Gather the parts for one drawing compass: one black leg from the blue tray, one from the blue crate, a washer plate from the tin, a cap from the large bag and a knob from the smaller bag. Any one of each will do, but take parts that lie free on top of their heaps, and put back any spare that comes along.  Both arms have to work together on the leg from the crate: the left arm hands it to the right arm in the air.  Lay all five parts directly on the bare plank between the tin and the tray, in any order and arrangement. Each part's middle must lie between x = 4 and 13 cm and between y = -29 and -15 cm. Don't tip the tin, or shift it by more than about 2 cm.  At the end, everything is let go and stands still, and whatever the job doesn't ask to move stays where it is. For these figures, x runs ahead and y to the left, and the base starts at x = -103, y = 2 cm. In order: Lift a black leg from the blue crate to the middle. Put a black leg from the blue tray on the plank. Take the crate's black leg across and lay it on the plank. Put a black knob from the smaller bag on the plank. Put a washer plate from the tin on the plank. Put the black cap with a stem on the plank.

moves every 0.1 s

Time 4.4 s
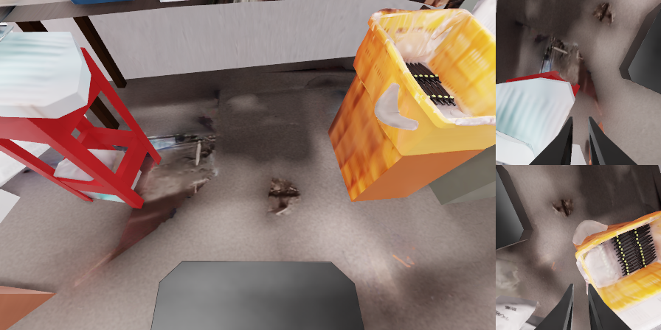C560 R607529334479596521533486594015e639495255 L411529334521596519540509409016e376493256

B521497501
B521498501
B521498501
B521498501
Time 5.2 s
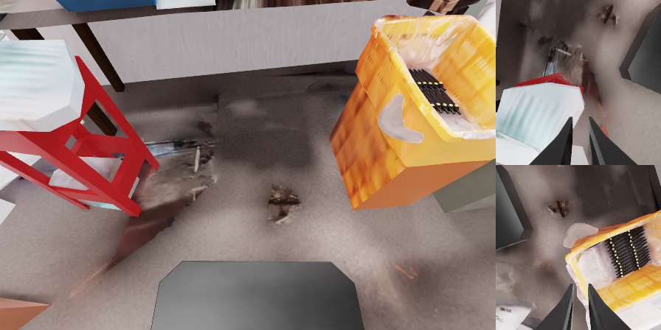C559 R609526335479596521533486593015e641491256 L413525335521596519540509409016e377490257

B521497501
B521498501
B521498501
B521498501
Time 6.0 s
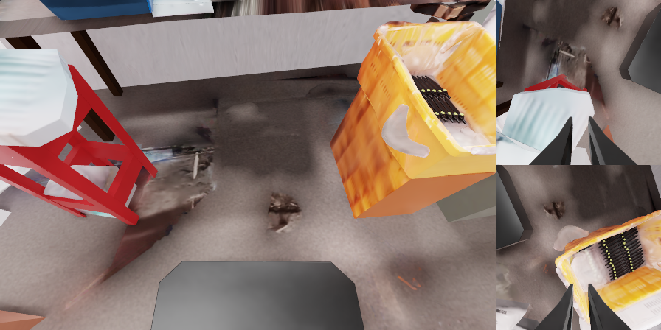C559 R603524336479596521532486594015e635489258 L407523335521596519541509409016e372488257

B521497501
B521498501
B521498501
B521498501
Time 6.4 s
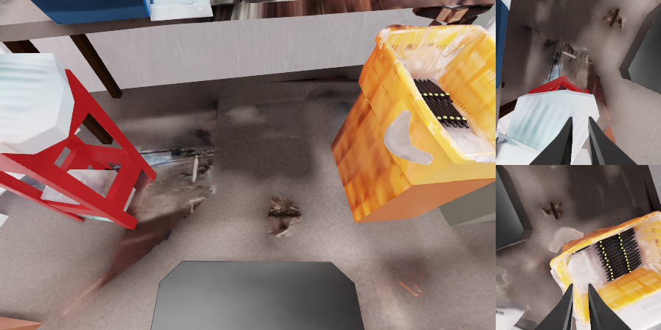C560 R604531333479596521533486593015e635496254 L407530333521596519540509409016e372495255

B521498501
B521497501
B521497500
B521497500
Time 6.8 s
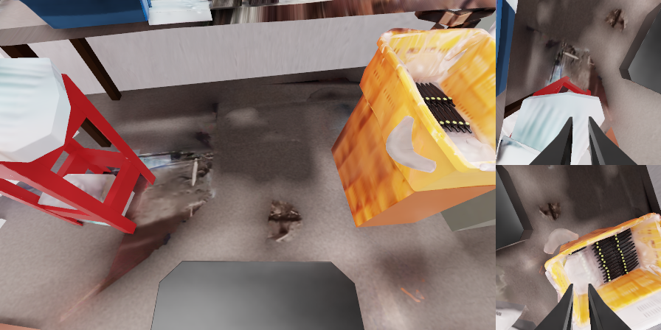C560 R606529333479596521533486594015e637494254 L409528333521596519540509409016e374492255

B521497501
B521498501
B521498501
B521498501
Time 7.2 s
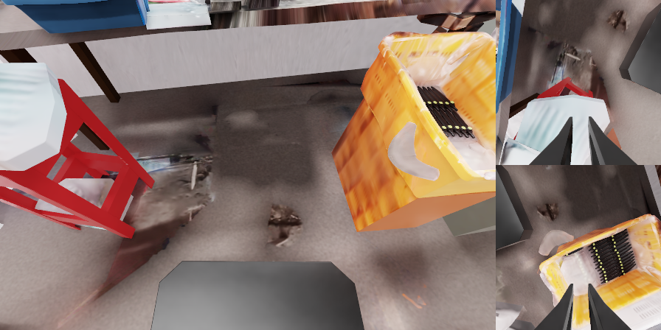C560 R608530335479596521533486594015e639495256 L411530334521596519540509409016e376494256

B521498501
B521497501
B521497501
B521497501
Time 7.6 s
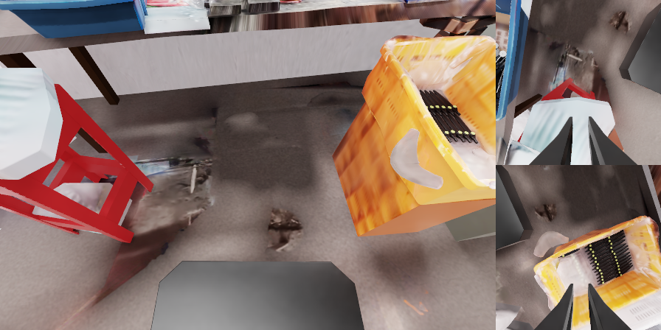C560 R610531338479596521532486594015e642496260 L413530337521596519541509409016e378494259

B521497500
B521498500
B521498501
B521498501
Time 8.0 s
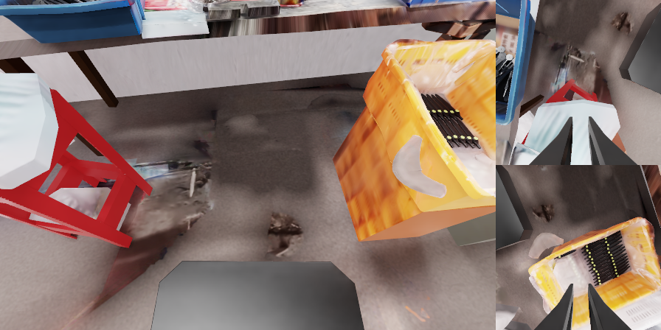C560 R611533335479596521533486593015e642498256 L414532335521596519540509409016e379496257

B521497501
B521497501
B521497501
B521497501
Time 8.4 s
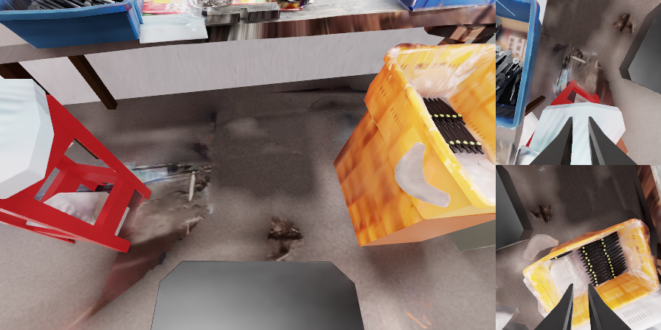C560 R608528335480596521533486593015e640493256 L412527336521596519540509409016e377491258

B520498501
B520498500
B520498501
B521497501
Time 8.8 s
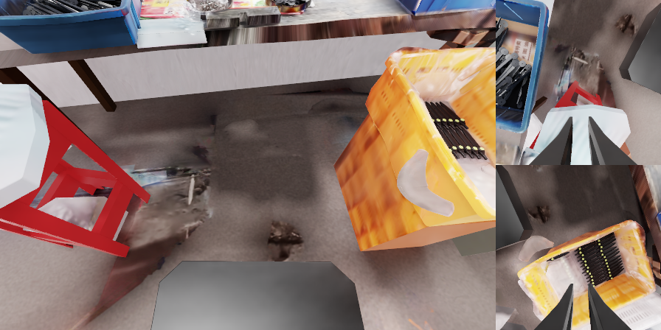C560 R607532334479596521532486594015e639497256 L411531333521596519541509409016e376495255

B521497501
B521497501
B521497501
B521498501
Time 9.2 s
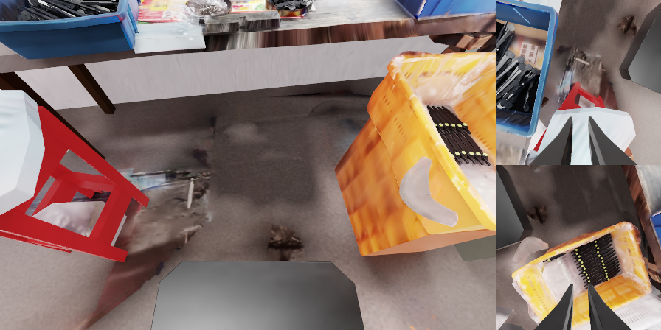C560 R607530334479596521532486594015e639495256 L411529334521596519540509409016e376493255

B521498501
B521498500
B521498500
B521497501
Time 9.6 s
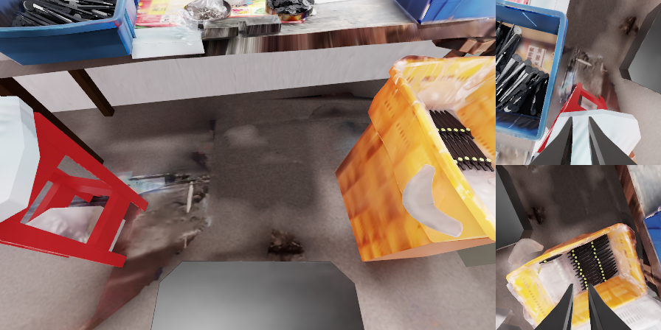C560 R608531337479596521533486594015e640496258 L412531337521596519540509409016e376495259

B521497501
B521497501
B521497500
B521498501
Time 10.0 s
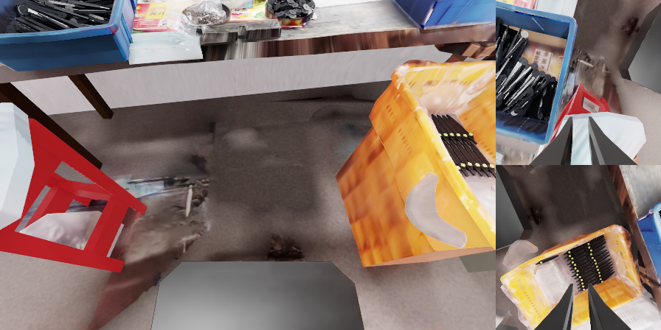C560 R603531335479596521533486593015e634496256 L406530336521596519540509409016e371495258

B521498501
B521498501
B521497501
B521497501
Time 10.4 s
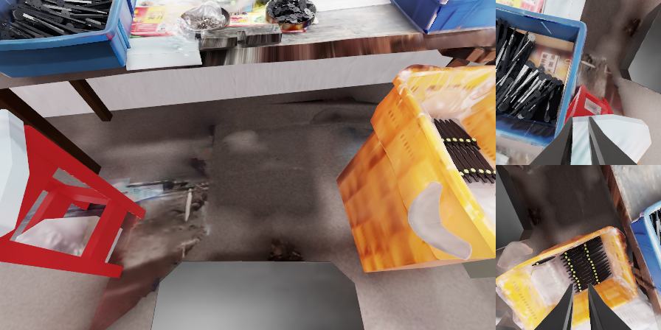C560 R607530333480596521533486593015e638495254 L410529334521596519540509409016e375493256

B521497501
B521497500
B521498500
B521498501
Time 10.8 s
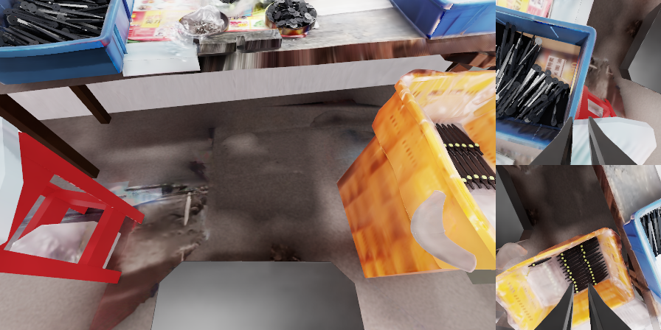C560 R608529332480596521534486593015e638494253 L412528336521596518539509408016e375492259

B521498501
B520498501
B520497501
B520497501
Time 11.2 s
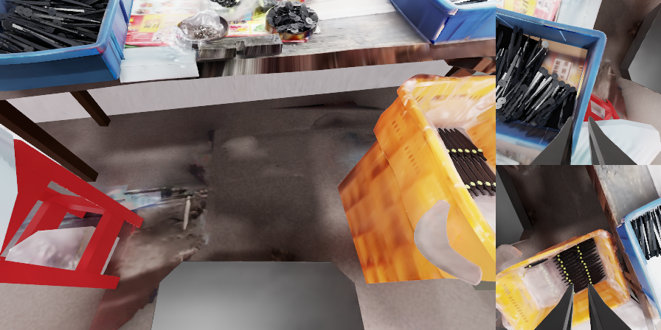C560 R607530336479596521533486593015e638495257 L410529336521596519540509409016e375493258

B521497501
B521497500
B521498500
B521498501
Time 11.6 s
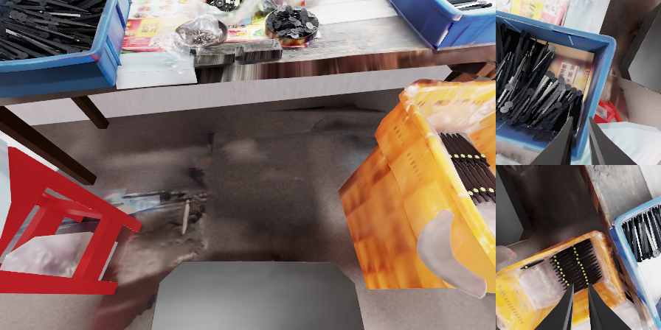C560 R606530332479596521533486593015e638495254 L410529333521596519540509409016e374493255

B521498501
B521497501
B521497501
B521497501
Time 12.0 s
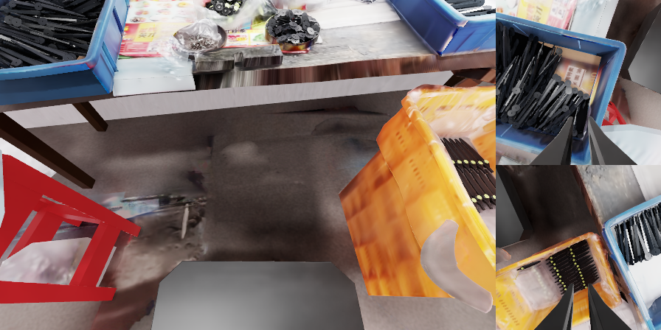C560 R606526336480596521533486593015e637491257 L410525338521596519539509409016e374489260

B521497500
B521498500
B521498501
B521498501
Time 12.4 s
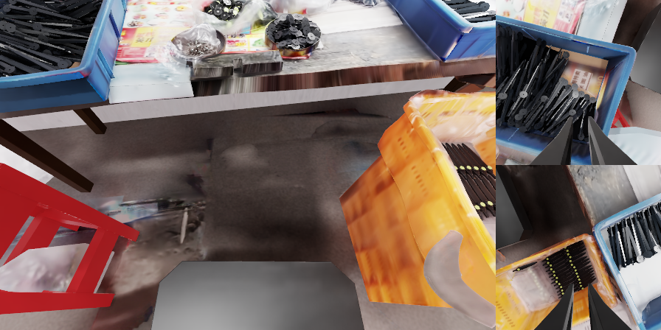C560 R607529334479596521532486594015e640494256 L411528333521596519541509409016e376493255

B521497501
B521497501
B521497501
B521497500
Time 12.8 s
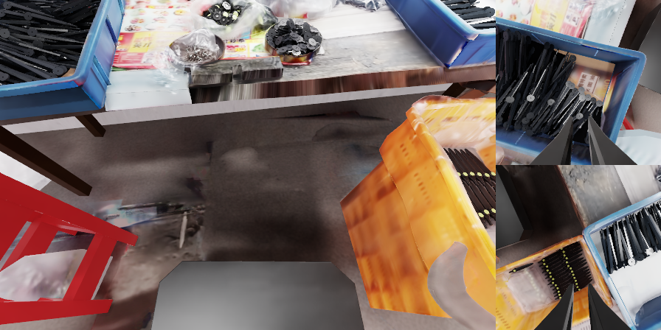C560 R605529334479596521533486594015e636494255 L408528334521596519540509409016e373493256

B521498501
B521498501
B520498501
B520498501
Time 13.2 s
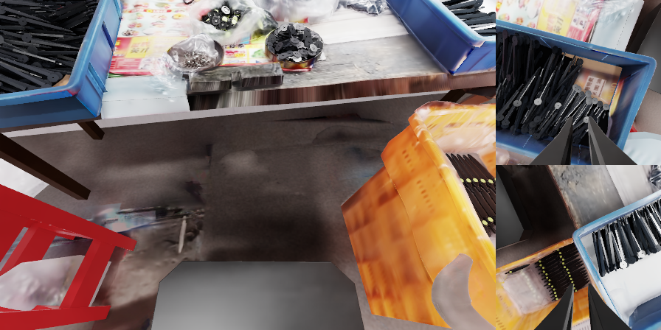C561 R606526335479596521533487593015e638491256 L410525336521596519540509409016e374490258

B520497501
B521497501
B521497501
B521497500
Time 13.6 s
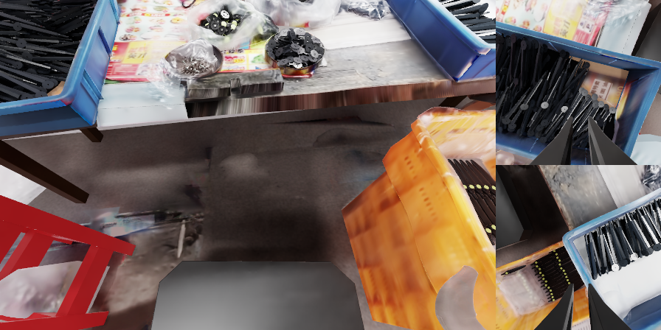C560 R606531339479596521532486594015e638496261 L409530338521596519541509409016e375495260

B521498500
B521498501
B521498501
B521497501
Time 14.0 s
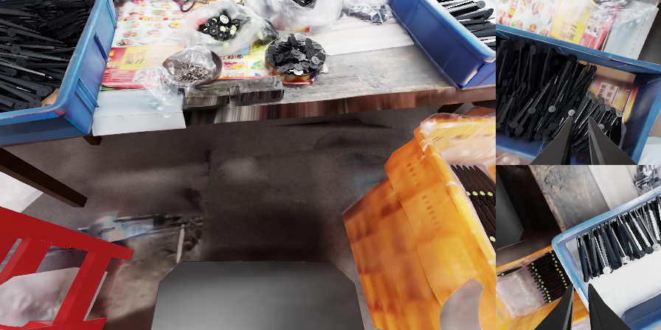C560 R611530332479596521532486594015e643495254 L414530332521596519541509409016e379494253

B521497501
B521497501
B521497500
B521498501
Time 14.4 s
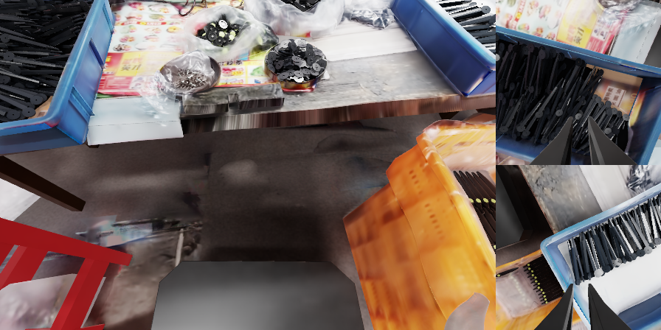C560 R607531333480596521533487593015e639496254 L411531334521596519540509409016e375495257

B521498501
B521498501
B521497501
B521497501
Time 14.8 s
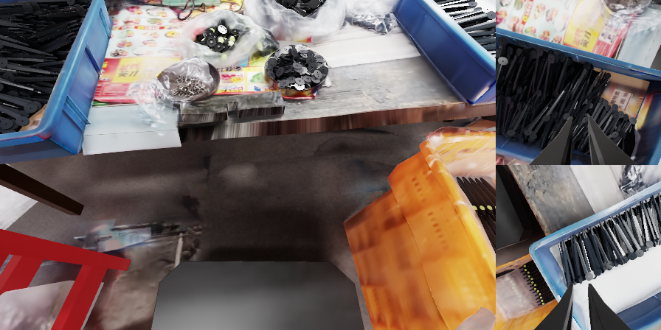C560 R605528337479596521532487594015e637493259 L409527335521596519541509409016e374491257

B521497501
B521497501
B521498500
B521498500
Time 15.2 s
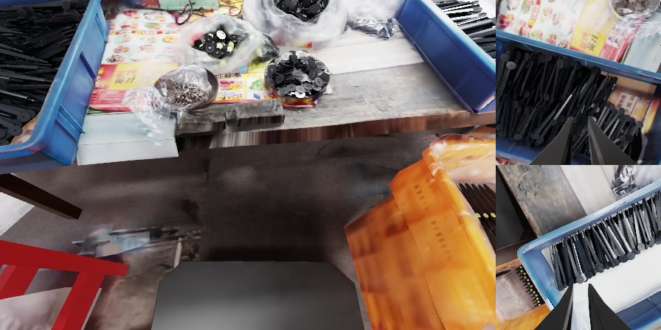C560 R605530329480596521534487593015e636495250 L409529332521596518539509408016e372493254

B521498501
B521497501
B520497501
B520497501
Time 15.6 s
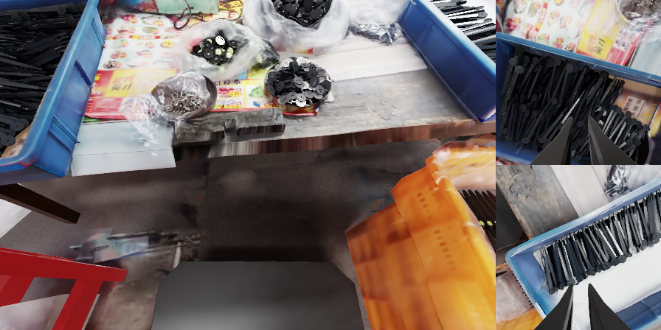C560 R608530333480596521533487593015e639495255 L412529335521596519540509409016e376493257

B520497501
B521498501
B521498500
B516498500
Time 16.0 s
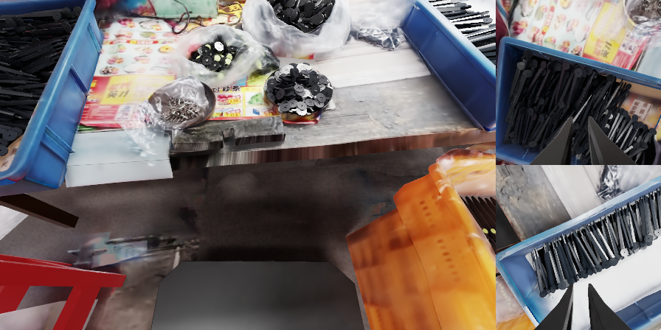C560 R606529335479596521533487594015e638494255 L410528335521596519540509409016e375493256

B511498500
B506498500
hold
hold
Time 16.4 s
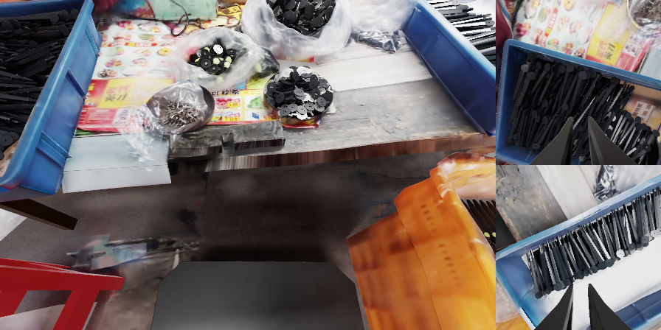C560 R609530338480596521534487593015e639495259 L413529341521596519539509408016e376494263

hold
R498508500502494496500 L500507504501503501500
R497517501503488492500 L499514508501506503500
R493523501502486491500 L499523513500508504500
R489521503503484491500e495498510 L499526517500509505500e512494522
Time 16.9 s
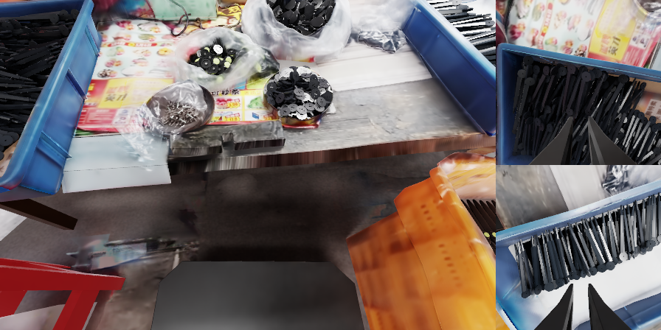C560 R609538339487597522518480596015e639497261 L413537344519597518528512405016e378494267

R488518503503484492500e495497509 L500527517500510505500e513493522
R492515501502487492500 L496523515500508506500
R493508502503490495500 L498513513501505503500
R492512502502490496500 L498515509500504502500
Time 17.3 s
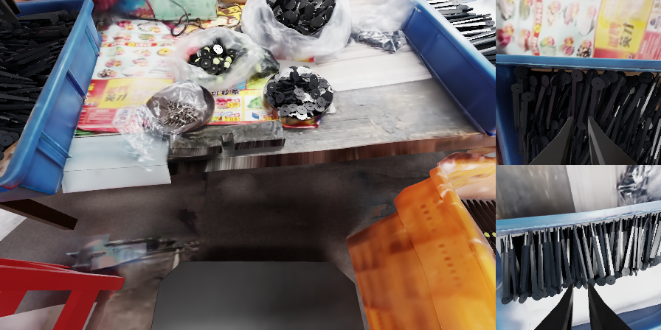C560 R608545339493597523500476597015e639498263 L413546348514598516516514402016e381494274

R492511502502490495500 L499512508500504502500
R491509502502491496500e498504506 L500509507500503501500
R492507502502492497500e498501504 L501507507501503501500
R493505501501494498500 L500506505
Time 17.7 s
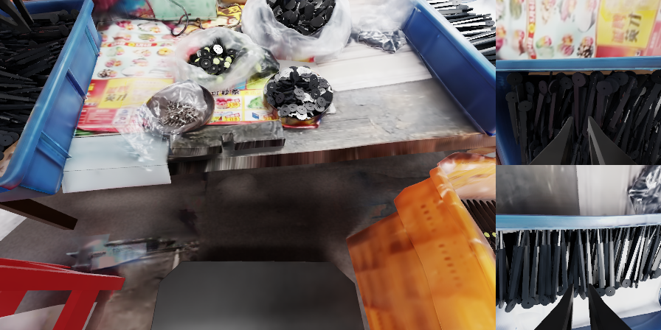C560 R607549340496597525489475596015e638500265 L413550350512598516510515402016e382496276

R494505502501496498500 L501504504e502498503
R494506502501497499500 L500504503e502497502
R494505502 L498503502
R495505502500497499500 L500500504
